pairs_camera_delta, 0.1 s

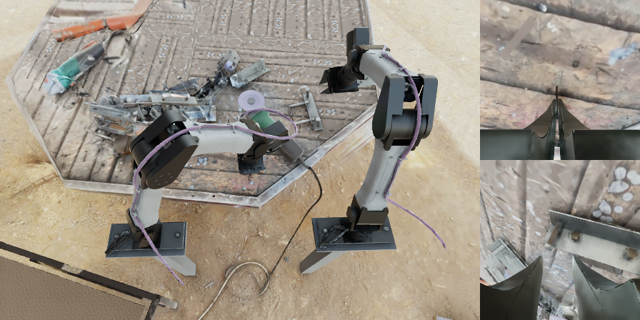R 291 -250 991, -5 6 100, 12 99 -6, 31. L 27 39 933, -7 17 98, 99 -8 8, 1. Camera 862, -2 -46 -89

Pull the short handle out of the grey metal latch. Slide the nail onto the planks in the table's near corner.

R: position x=+0 y=+0 z=+0 grip=+1 | L: position x=+15 y=+7 z=-22 rotation rx=+2.1 ry=+1.5 rz=-2.1 grip=-1
